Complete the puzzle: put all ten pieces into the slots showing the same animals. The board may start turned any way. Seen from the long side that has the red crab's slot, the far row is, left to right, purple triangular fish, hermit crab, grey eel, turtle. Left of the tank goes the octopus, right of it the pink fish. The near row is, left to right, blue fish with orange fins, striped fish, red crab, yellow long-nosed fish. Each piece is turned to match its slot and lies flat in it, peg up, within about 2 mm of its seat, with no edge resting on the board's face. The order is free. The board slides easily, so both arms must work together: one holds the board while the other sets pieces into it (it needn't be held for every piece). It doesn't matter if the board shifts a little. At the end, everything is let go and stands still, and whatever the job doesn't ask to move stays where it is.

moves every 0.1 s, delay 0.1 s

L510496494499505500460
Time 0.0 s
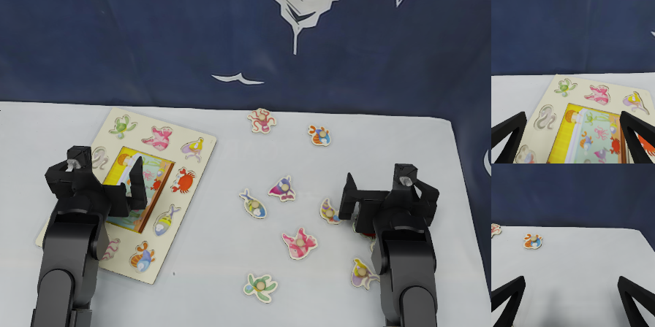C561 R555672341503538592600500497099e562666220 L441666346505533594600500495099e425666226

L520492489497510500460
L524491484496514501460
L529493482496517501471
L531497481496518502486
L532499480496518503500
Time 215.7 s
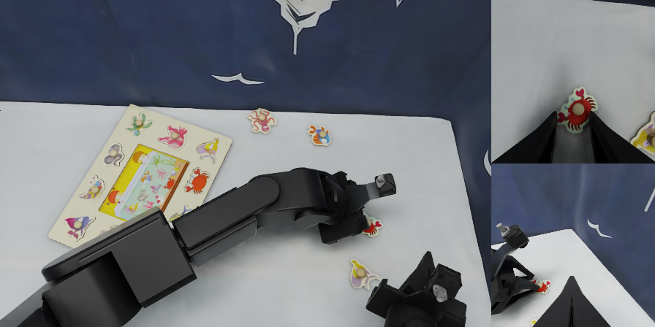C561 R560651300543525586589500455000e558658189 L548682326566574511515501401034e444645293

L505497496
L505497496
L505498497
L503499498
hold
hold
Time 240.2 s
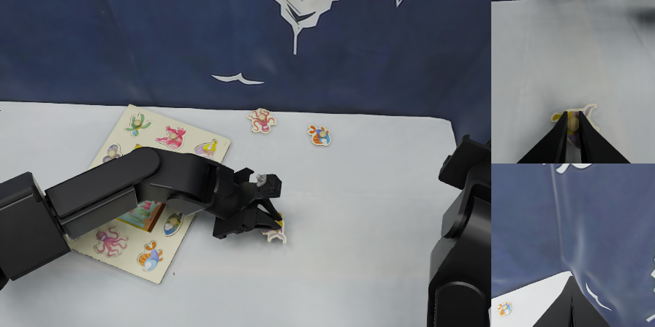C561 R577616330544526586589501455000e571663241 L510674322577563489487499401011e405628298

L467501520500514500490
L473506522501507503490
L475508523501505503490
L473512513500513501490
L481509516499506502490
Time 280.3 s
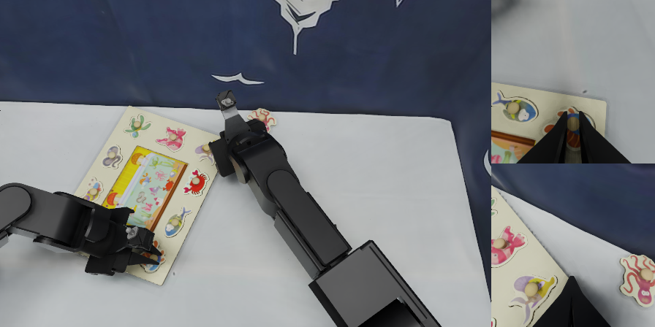C561 R488683367465565567589500547000e555654276 L462683307566575493480507402012e374624269

R500505497 L499502499
R500505498 L499502499
R501505498 L499501499500500500514
R501505498 L499501499500500500514
R501505498 L499501499500500500512
R501505498 L499497504
R501505498 L499497505
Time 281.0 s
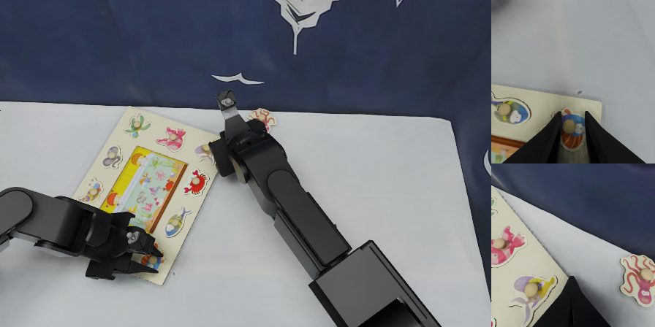C561 R488683367465565567589500547000e555654276 L462684306565575492480506402024e373624269

R501505497 L499497505
R501505498 L499497504
R500505498 L496491504
R500505498 L492485504
R501505498 L479477506
R501505498 L465473509
R501505498 L473480510
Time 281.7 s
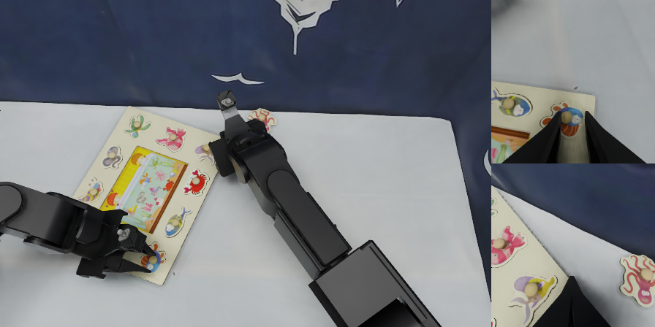C561 R488683367465565567589500547000e555654276 L458680305565575490478505402025e372621268

R501505498 L489489508
R501505498 L502495502
R501505498 L503495501
R501505498 L503495501
R501505498 L503495502
R501505498 L502496502
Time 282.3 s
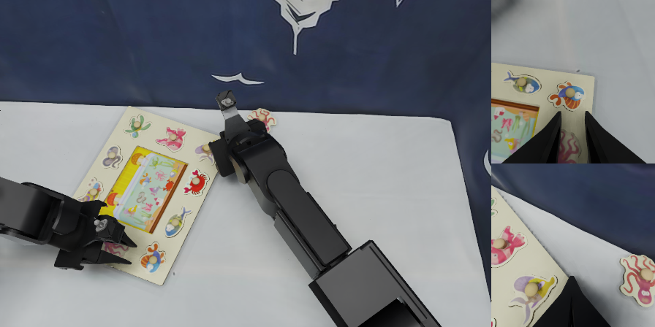C561 R488683367465565567589500547000e555654276 L453677307565576491480506402025e368616267

R501505498 L501496502
R501505498 L501497502
R501505498 L500498502
R501505498
R500505498
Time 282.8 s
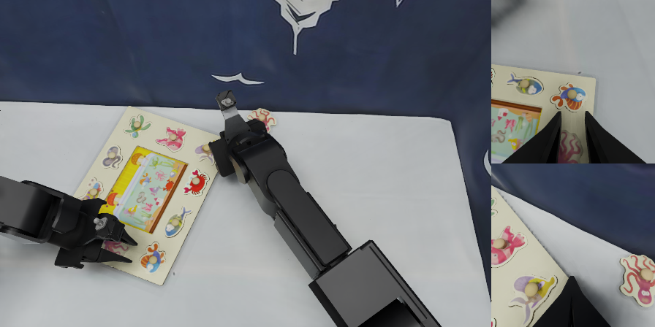C561 R488683367465565567589500547000e555654276 L453676308565575492480507402025e368616267

R500505498
R501505498
R500497502 L507494506499494499510
R498489506 L514489512499489498510
R511484500501504501500 L517491513500487498505
R524479495505509502500 L519493513499485497500
R518479494506506503500 L512498504499492498500
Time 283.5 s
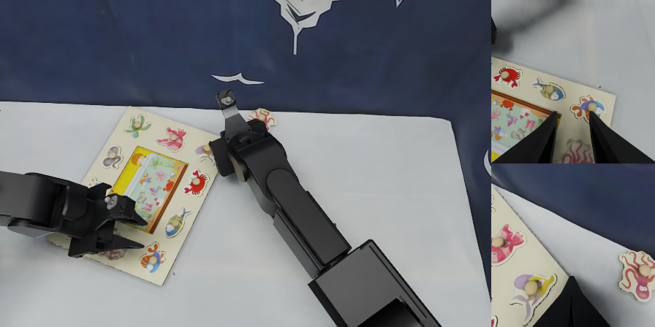C561 R490683364468567567590500543000e556655274 L459670317568573507502507400034e369618267

R525478497507508504500 L512503499499493498500
R533472498510512504500 L512502505499487498500
R529474495509510504500 L514500502498490497500
R529480492508510503500 L516501502498491498500
R534475495510512503500 L515501508499488498500
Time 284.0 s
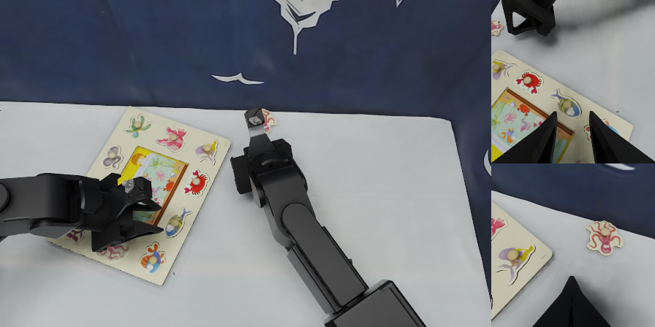C561 R501681358477563575596500529000e560660262 L464670321568571518520506402034e371622267

R532475494509511503500 L516501504499490497500
R534478493509511502500 L516502503499491497500
R535476492510511503500 L515501506499489498500
R535477492509511502500 L515501506499489498500
R536478492509511501500 L516501506500490498500
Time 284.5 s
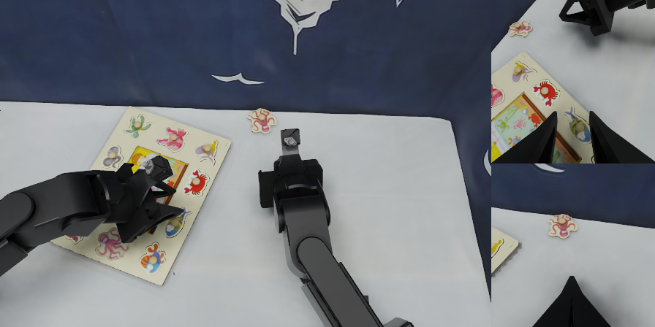C561 R518679350493554584600499509000e564664249 L472668328565568534543504410034e378631267

R536476492510512502500 L516503508500489498500
R536478491510512501500 L516502508500489498500
R537480491509511501500 L516503507500489498500
R538479491509512501500 L516503508501488498500
R538477492509512500500e502501479 L515503507500490498500
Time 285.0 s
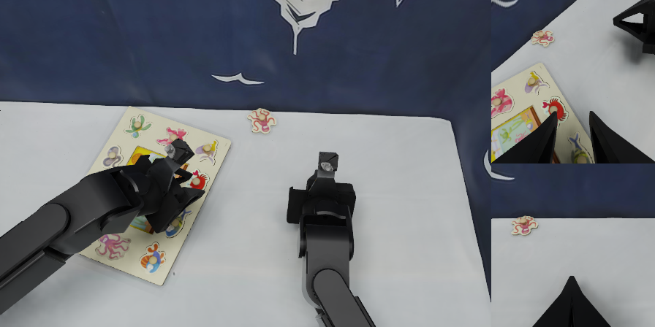C561 R533676343510545589599499489000e566665236 L479667336557565550563504423034e387640268

R535479491509511500500e499501479 L517503507500490498500
R536479490510513500500 L514503512501487499500
R532480491509512500500 L516505507499489497500
R531480491509512500500 L515508508499488498500
R534479490510513500500 L511511513499485500500
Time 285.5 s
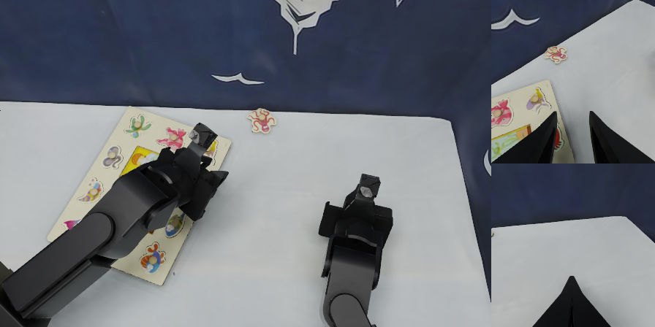C561 R548674336527536589596497472000e566665226 L487664341550561562577503436034e399648269

R527482492508511501500 L513511509498489499500
R524483492507509501500 L516510510499488499500
R526480493508509500500 L513511515500483500500
R520483496506507501500 L523513515499484498500
R509485501505503501500 L523512516500484499500
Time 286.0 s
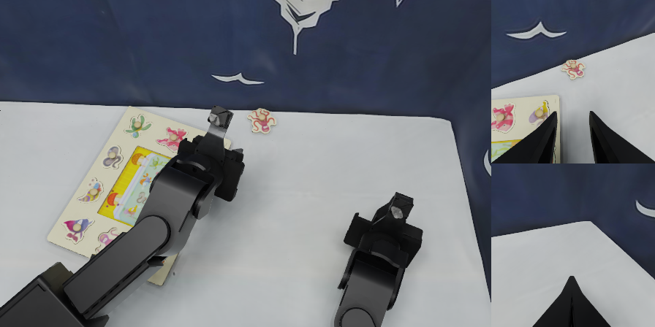C561 R561672329542529586590497456000e566665220 L494664351531557576593500463034e419655271

R504484505505501501500 L517515518500484501500
R504485505504501501500 L516514516500487501500
R504485504504502501500 L513511515500490502500
R504485504504502501500 L507510508499495502500
R502488504504501501500 L504510507499498502500
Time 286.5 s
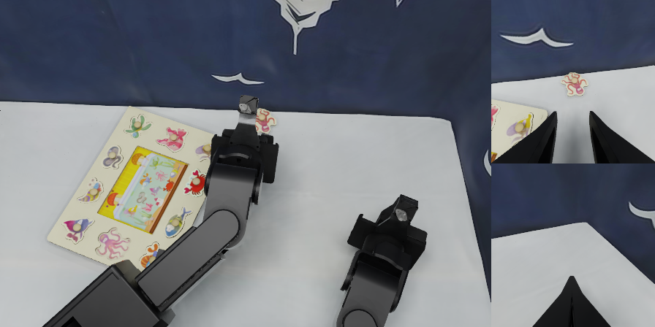C561 R561670329543527586590498456000e566665219 L502667359515556581599498483034e437658274

R501491504503501501500 L501510507500498502500
R500495503 L503509508500498502500
R500497502 L503508507
L501508507499498501500e502495510
L500508507e501494510
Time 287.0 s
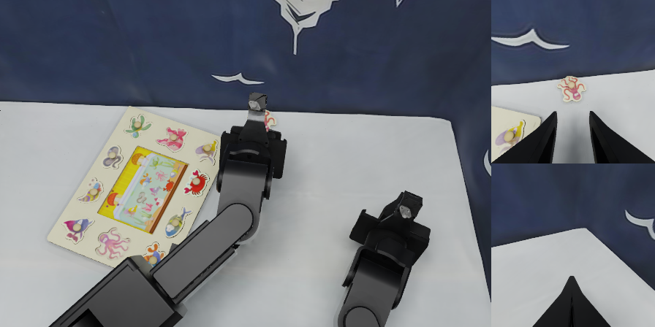C561 R562668330543525586589499455000e565665220 L503669362512556582599498486034e441657276

L502506507501499503500
L503510503
L504511499
L502507498
L501505498
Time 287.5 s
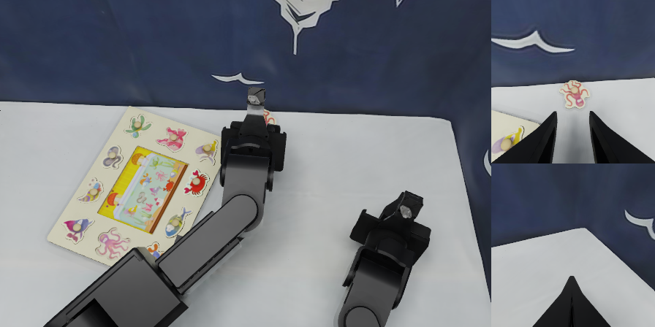C561 R562668330544525586589500455000e565665220 L503670365510555583599498489034e442656278

L501505498
L501505498
L501505498
L501505498
L501504499
L500502499
hold
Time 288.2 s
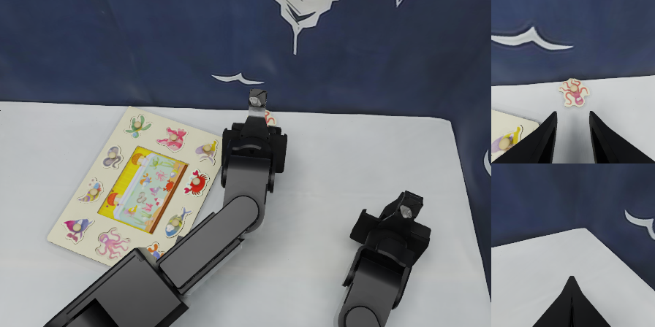C561 R562668330544525586589500455000e565665220 L503671364510556582599499489034e442655279

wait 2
Le492493511
Le486485522
L497496504502501503500e482480529
L496497504e483477530
Le488481523
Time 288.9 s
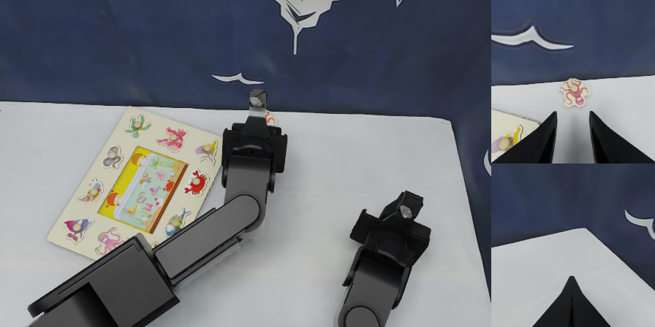C561 R562668330544525586589500455000e565665220 L503671365509556582599499489034e438651285

L499501497
L497502498
L497502499
L497500501
L498499501
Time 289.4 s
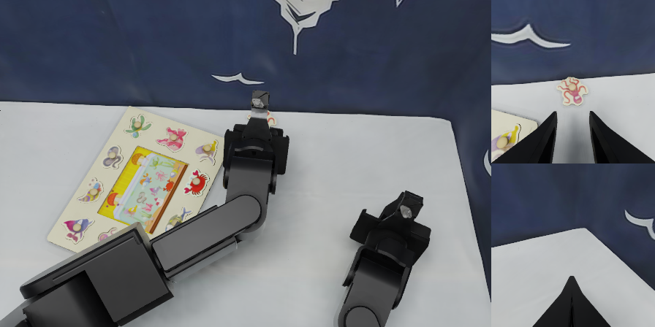C561 R562668330544525586589500455000e565665220 L504671364510556582599500488034e436648289

hold
L501502499
hold
hold
hold
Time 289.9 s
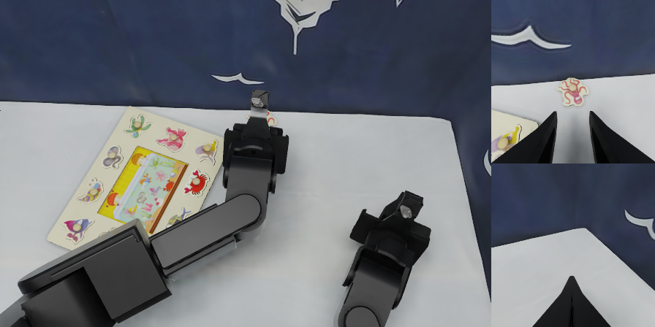C561 R562668330544525586589500455000e565665220 L504671364510556582599500488034e436647290

L499504505
L500507509
L498509511
L499509510
L501506509
L502504508
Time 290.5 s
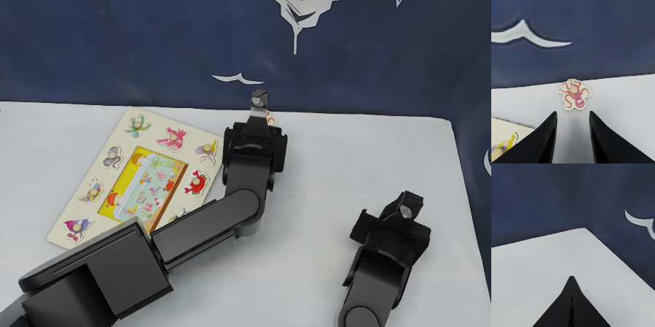C561 R562668330544525586589500455000e565665220 L503674367510556582599501487034e436647290

L502504508
L502505508
L502503507
L502501504
L502500502
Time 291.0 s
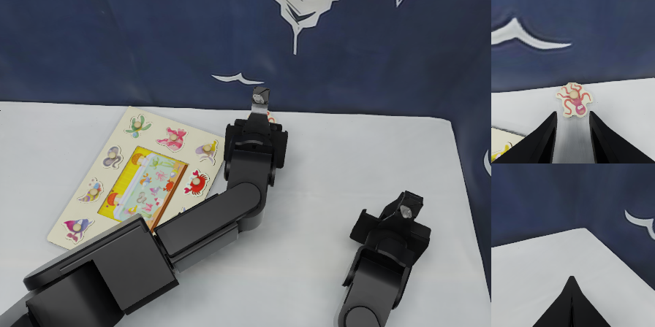C561 R562668330544525586589500455000e565665220 L504676370510556583599501487034e438646291

L502500501
L502500502
L502501501
hold
hold
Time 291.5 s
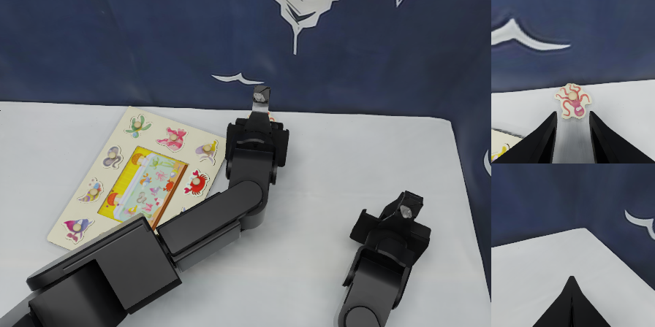C561 R562668330544525586589500455000e565665220 L504676370510556582599500488034e439646291

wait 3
L501505510
L501510517
L498510520
L497506513
L497506510
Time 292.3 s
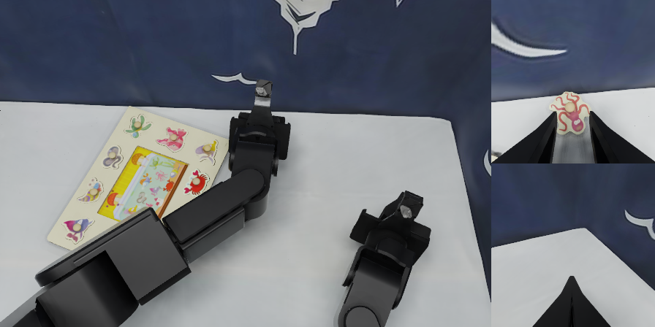C561 R562668330544525586589500455000e565665220 L505679376510556582599500488034e442645292

L499506509
L499506510
L499504509
L499502506
L499503505
